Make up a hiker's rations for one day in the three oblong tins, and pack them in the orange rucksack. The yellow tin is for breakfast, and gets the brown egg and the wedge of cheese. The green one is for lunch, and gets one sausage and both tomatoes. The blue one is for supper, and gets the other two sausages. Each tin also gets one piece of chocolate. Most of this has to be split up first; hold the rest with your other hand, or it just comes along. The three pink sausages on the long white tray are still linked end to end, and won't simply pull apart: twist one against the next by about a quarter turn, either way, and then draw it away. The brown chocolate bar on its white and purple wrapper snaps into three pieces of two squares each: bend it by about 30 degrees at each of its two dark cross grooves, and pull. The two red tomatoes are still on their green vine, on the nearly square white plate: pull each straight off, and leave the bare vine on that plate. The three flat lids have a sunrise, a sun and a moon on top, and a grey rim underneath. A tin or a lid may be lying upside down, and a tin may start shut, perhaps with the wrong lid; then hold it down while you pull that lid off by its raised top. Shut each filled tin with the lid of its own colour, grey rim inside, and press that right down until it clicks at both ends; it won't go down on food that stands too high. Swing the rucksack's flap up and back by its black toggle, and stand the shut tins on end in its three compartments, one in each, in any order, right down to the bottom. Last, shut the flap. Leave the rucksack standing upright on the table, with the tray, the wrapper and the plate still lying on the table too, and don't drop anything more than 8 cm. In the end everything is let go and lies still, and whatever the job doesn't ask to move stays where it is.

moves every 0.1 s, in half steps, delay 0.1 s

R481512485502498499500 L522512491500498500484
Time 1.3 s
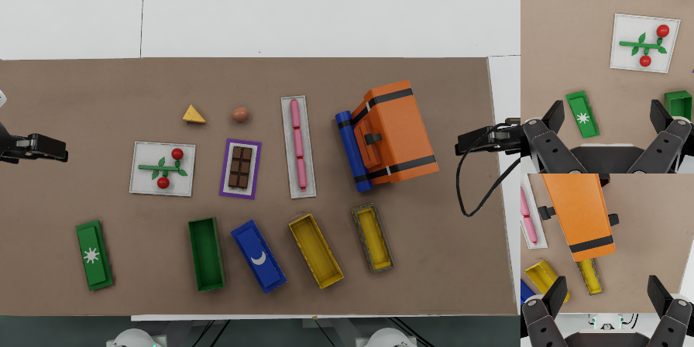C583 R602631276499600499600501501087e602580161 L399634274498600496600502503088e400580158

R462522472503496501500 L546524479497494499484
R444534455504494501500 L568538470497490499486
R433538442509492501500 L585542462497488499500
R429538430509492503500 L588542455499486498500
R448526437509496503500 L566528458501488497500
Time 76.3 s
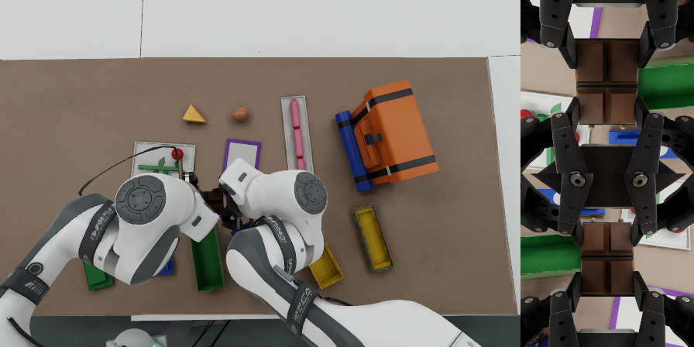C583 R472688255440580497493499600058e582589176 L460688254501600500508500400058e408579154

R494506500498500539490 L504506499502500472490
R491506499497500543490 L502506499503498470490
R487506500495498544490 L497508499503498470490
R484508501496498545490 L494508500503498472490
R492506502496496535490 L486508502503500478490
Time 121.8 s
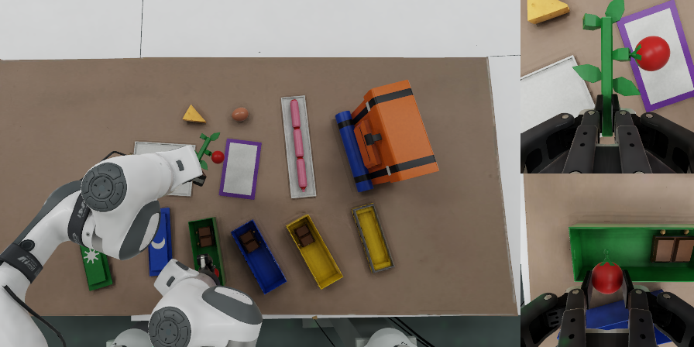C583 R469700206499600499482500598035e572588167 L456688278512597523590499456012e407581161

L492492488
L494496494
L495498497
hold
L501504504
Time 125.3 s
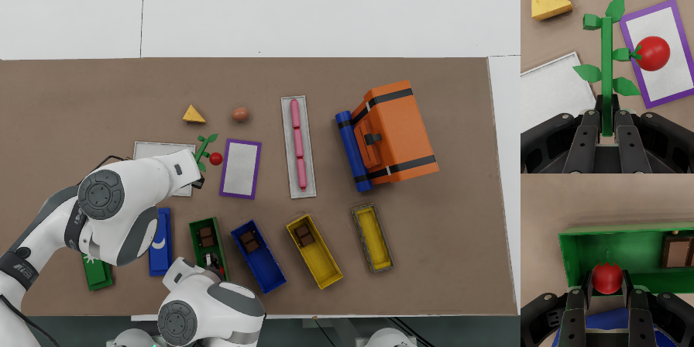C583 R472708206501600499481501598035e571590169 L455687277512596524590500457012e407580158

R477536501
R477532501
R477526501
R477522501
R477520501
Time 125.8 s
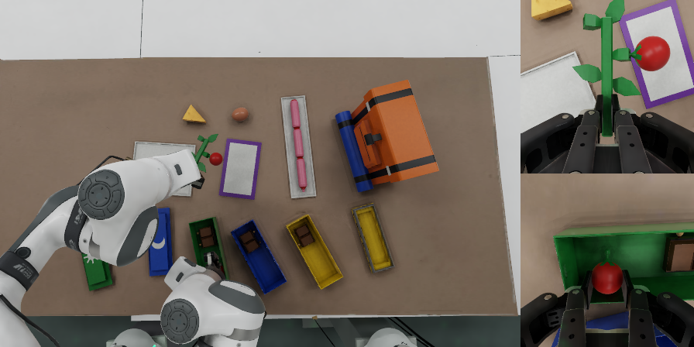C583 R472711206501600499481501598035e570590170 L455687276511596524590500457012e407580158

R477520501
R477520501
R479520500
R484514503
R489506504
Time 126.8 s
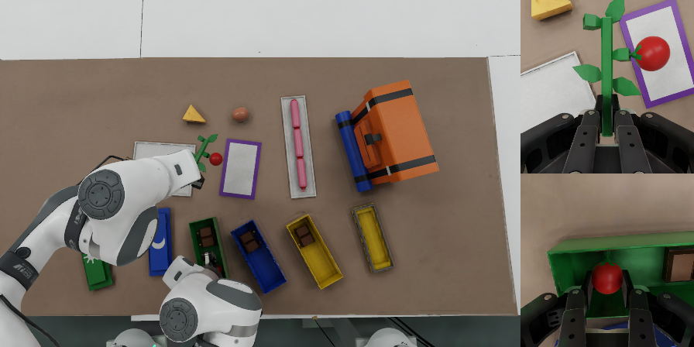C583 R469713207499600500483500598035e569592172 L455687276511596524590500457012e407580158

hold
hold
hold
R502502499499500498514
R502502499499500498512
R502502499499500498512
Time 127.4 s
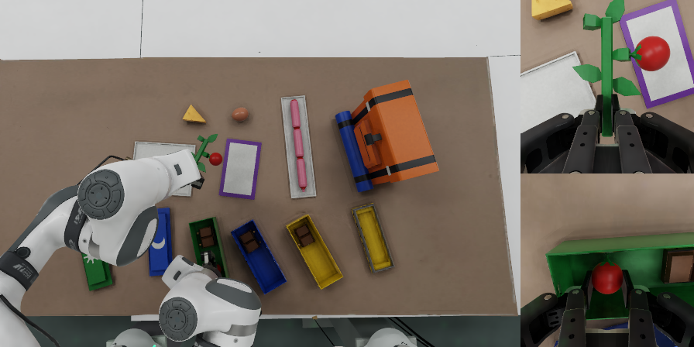C583 R469713207499600500482500598036e568592172 L455687276511596524590500457012e407580158

R502502499499500498509
R500496500
R501490502
R503486501
R504488501
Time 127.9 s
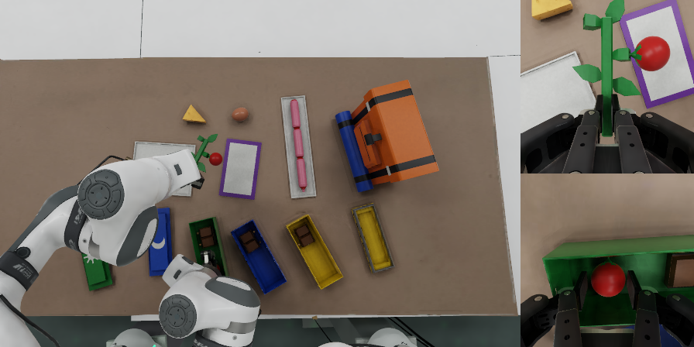C583 R468715206500600499482501598047e568593173 L455687276511596524590500457011e407580158

R506490500
R506492498
R506494498
R506492498
R506488498
R506474498
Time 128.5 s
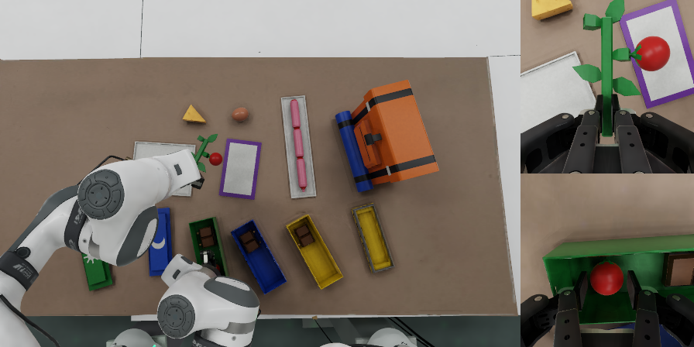C583 R468714207500600499482501598047e568593173 L455687276511596524590500457011e407580158

R505460496
R504436499499502503500
R504416499
R507400517497510511500
R513392534497514518500
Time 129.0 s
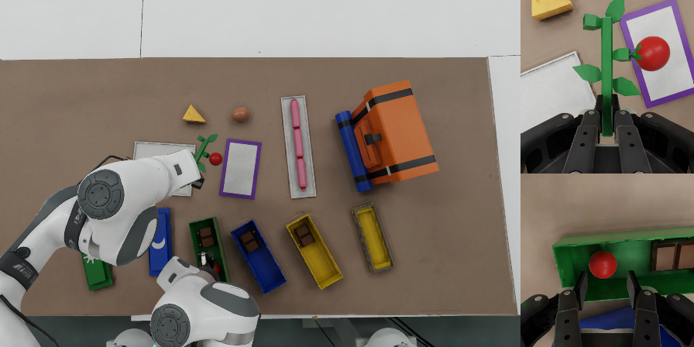C583 R469704208500600502484498599047e571590169 L455687276511596524590500457011e407580158

R523396564497518528500
R532406586498522534500
R534432592498522534500
R533454590500520534500
R529470583502518531500
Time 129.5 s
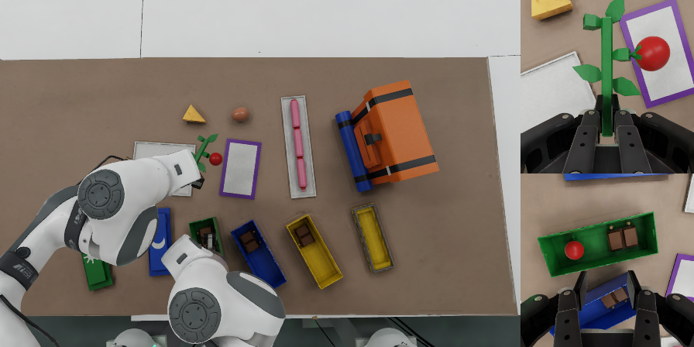C583 R471685223485599505499495600047e579584163 L455687276511596524590500457011e407580158

R520484555501512523500
R520486557501512523500
R518484562502514525500
R521478577503518528500
R522484562503514522500
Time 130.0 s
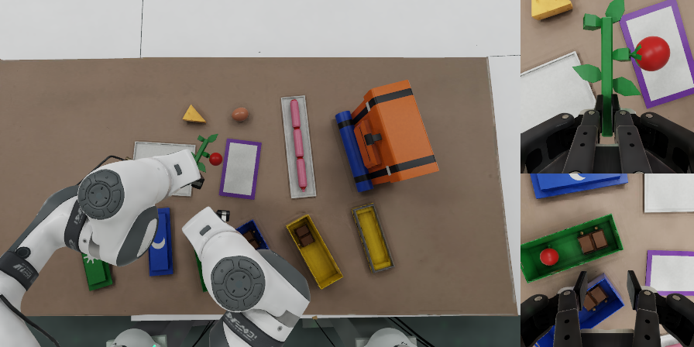C583 R474680236472596508511495599047e582583162 L455687276511596524590500457011e407580158

R524486568503514522500
R521488571504514524500
R521486584503516528500
R519492565503512522500
R517498572503514522500
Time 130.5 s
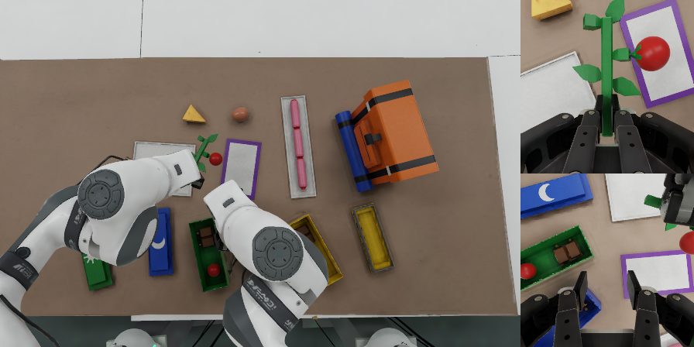C583 R477676250461591514522495598047e584583164 L455687276511596524590500457011e407580158

R511502579504516524500
R509504592503518528500
R506510576501514523500
R500520580501514523500
R492522580501512523500
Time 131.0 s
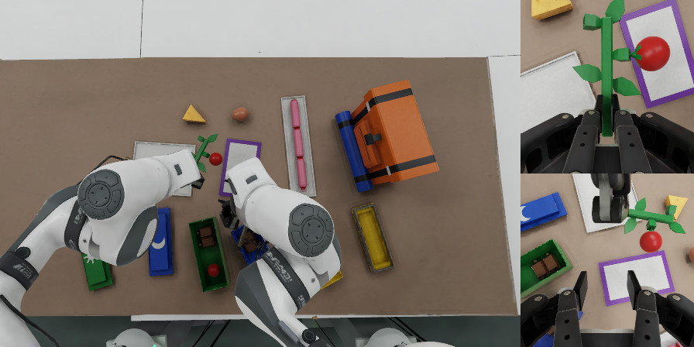C583 R480674262452586520532496595047e585584167 L455687276511596524590500457011e407580158

R487522582503512522500
R486520580502510520500
R488518567501508516500
R485518557501506516500
R487518550500506515500
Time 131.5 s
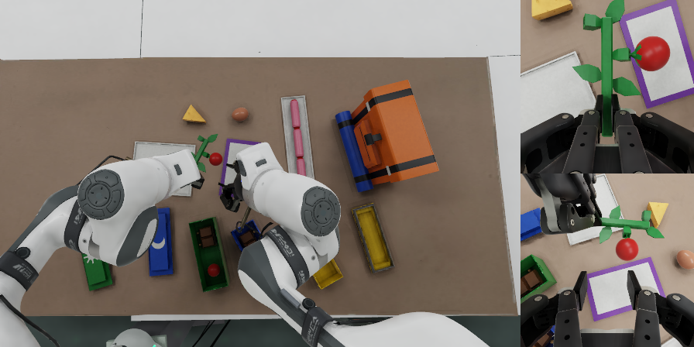C583 R479676272447581525539497592047e585586173 L455687276511596524590500457011e407580158

R488518546500504513500
R489518544502504512500
R489518544502504512500
R490518541502504512500
R490518541501504510500
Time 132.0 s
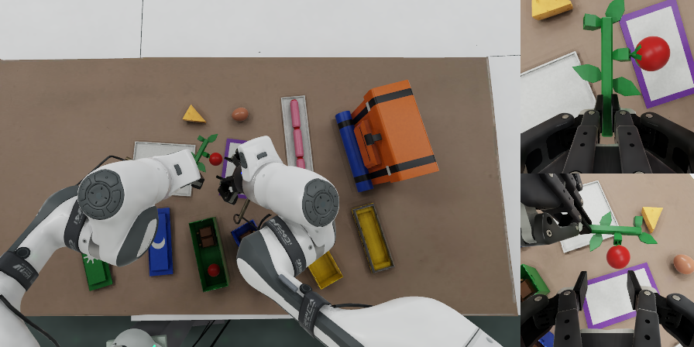C583 R478678276445579526541499591047e584588176 L455687276511596524590500457011e407580158

R491516537501504510500
R494514533501504508500
R495512529501502508500
R496510527501502508500
R497510524501502508500
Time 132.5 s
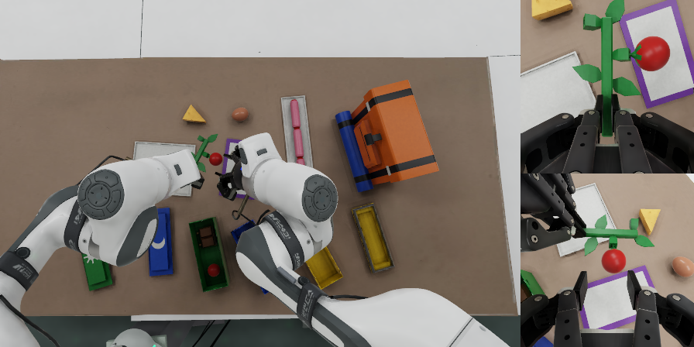C583 R477678278444578527542499591047e583590179 L455687276511596524590500457011e407580158

R497510522502502506500
R498512520
R498508513
R499504509
hold
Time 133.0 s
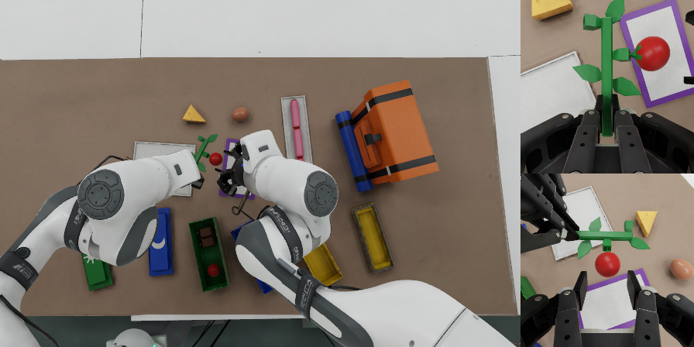C583 R477680281442577528543500590047e583591181 L455687276511596524590500457011e407580158

hold
R501496496
R501498496
R501498496
R501498496
R501498496
R501498496
R501498496
R503498495
R503498495
R503498495
R503498495
R503498497
R503498497
R503500497
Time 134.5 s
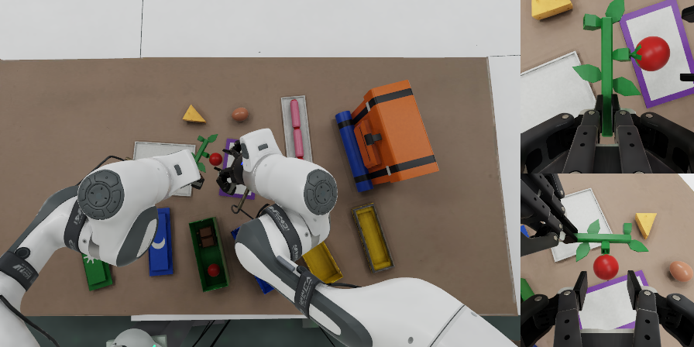C583 R476680282442576528543500590047e583591181 L455687276511596524590500457011e407580158

R503502497
R503504497
R505504496
R505504496498500501510
R503502497498500501510
R504500499498500501510
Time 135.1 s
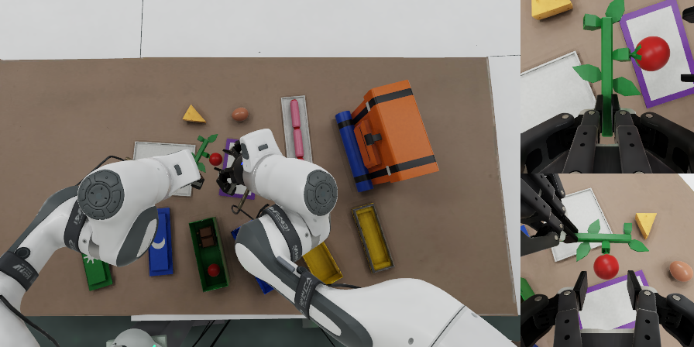C583 R476680281442576528543500590051e583591181 L455687276511596524590500457011e407580158

hold
hold
hold
hold
hold
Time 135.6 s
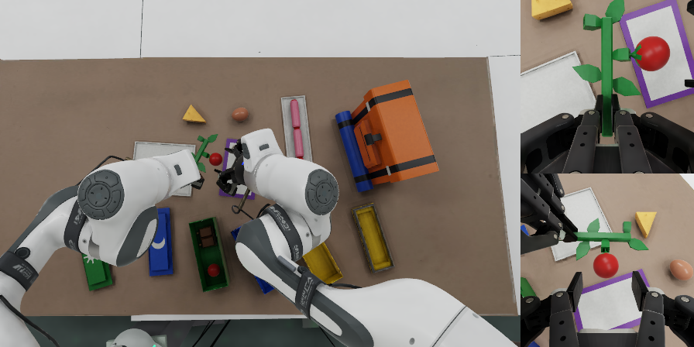C583 R477680281442577528543500590057e583591181 L455687276511596524590500457011e407580158

hold
hold
hold
R497504499
R496508499
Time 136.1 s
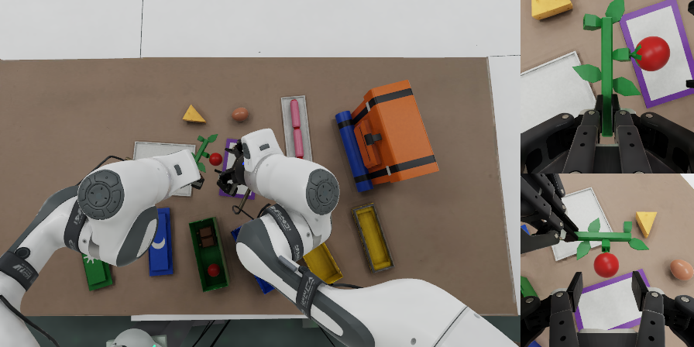C583 R477680281442577527543501590057e583591181 L455687276511596524590500457011e407580158

R490518503
R485526507
R478530511
R473532515
R470534518
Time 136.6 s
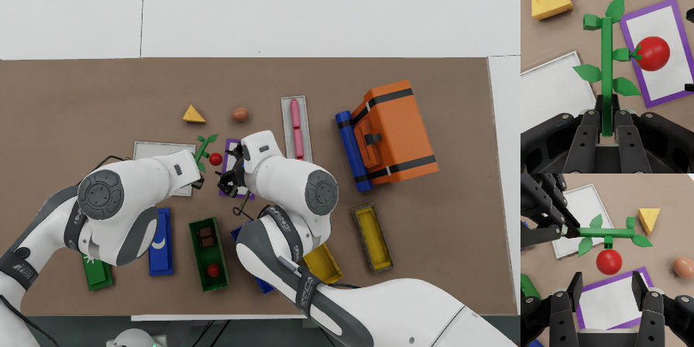C583 R477682280442577526542501591057e583591181 L455687276511596524590500457011e407580158

R469532522
R469528529505502503500
R469526533507502502500
R467526534507502502500
R469522533506502500500
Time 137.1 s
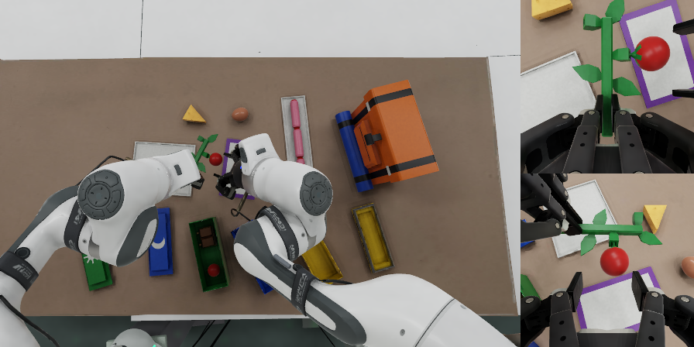C583 R475685279442577525542502591057e582593183 L455687276511596524590500457011e407580158

R472518532
R474514531
R476510531
R478510530
R478512530
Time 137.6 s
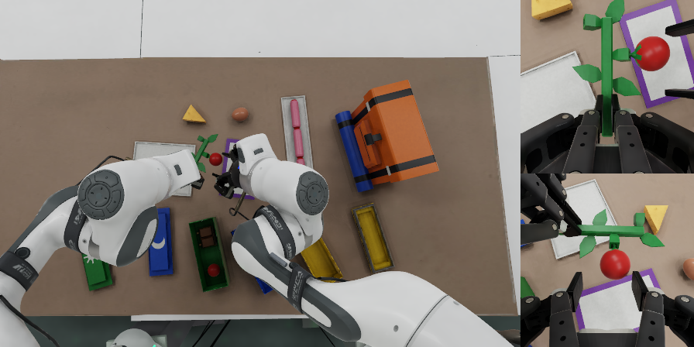C583 R474686280442577526542501591057e581594184 L455687276511596524590500457011e407580158

R479512526
R483510518
R491506511
R497498505
R504494499
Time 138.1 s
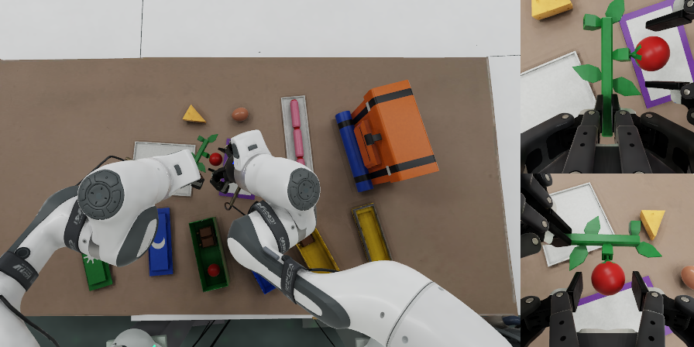C583 R471689283442576528543500590057e579597187 L455687276511596524590500457011e407580158

R505492496
R506494494
R506496494
R506496494
R506496494
R506496494
R506496494
R506498494
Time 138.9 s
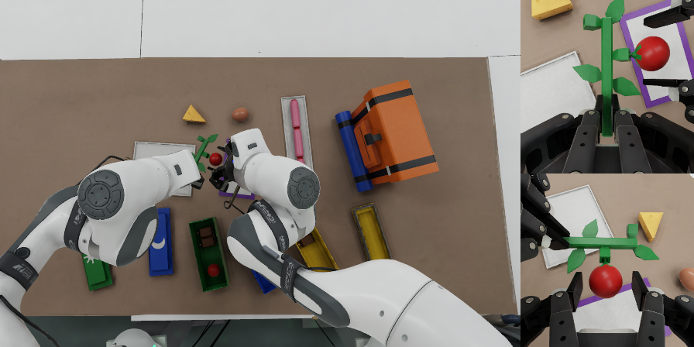C583 R471688284442576528543500590057e579597187 L455687276511596524590500457011e407580158

R506500492
R506504492
R506504492
R504504494
R503502497
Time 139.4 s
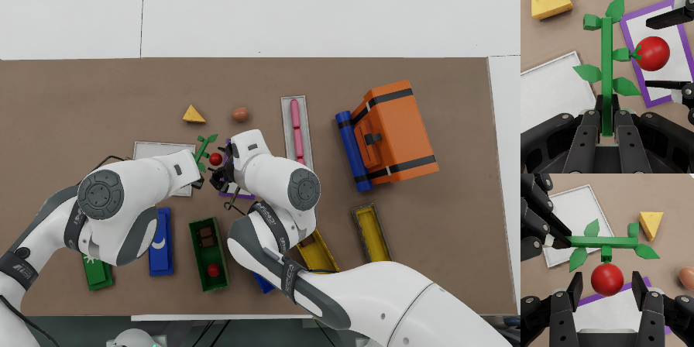C583 R471688283442576528543499590057e579596186 L455687276511596524590500457011e407580158

hold
hold
hold
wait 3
R498498501499500503460
R498498501501500502460
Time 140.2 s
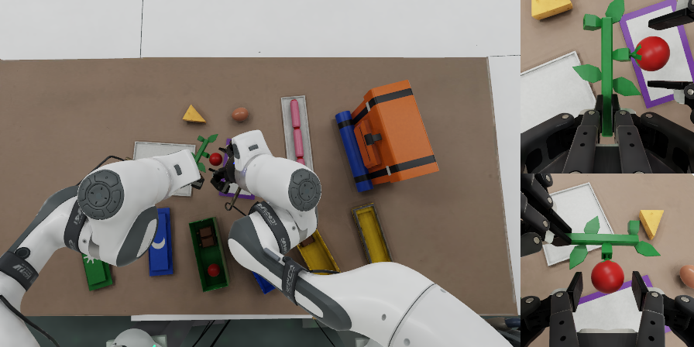C583 R472688283442577528543500590057e579596186 L455687276511596524590500457011e407580158

R498498501501500502460
R497500499500500500460
R497500499500500500464
R497500499500500500464
R497500499500500500464
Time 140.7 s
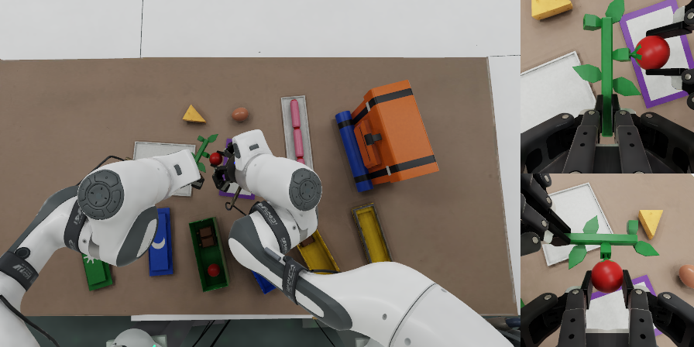C583 R472688283442577528543500590035e579596186 L455687276511596524590500457011e407580158

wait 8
R505500496 L498500501
R510500493 L495500504
R524500488 L491500505
R534500483 L486498509
R544498480 L481498512
R549498476 L473498515
R546500479 L469500516
R548502478 L462500519
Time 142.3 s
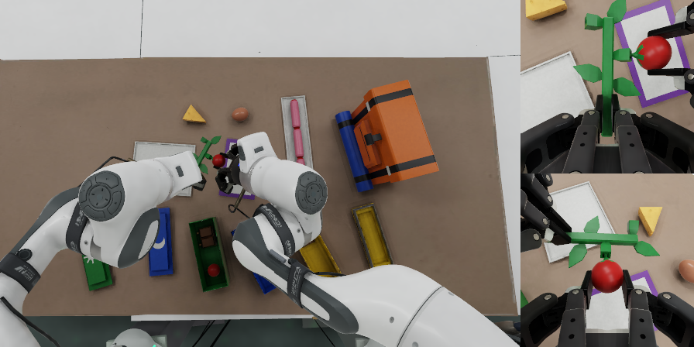C583 R474687282442576528544501590035e581595185 L457686275513596523590499456012e407580158

R548504478 L459500522
R543502484 L466500519
R535498491 L481500512
R530496495 L489500510
R528494497 L489500510
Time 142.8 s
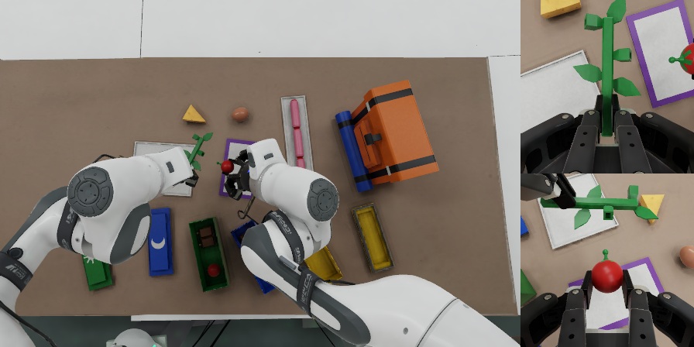C583 R480688278443577527544501590035e584592182 L452686277512596524591499458012e406580158

R527494498 L489500510
R521494501 L489500510
R518494505 L490500509
R513494506 L492500509
R511492507 L494500508
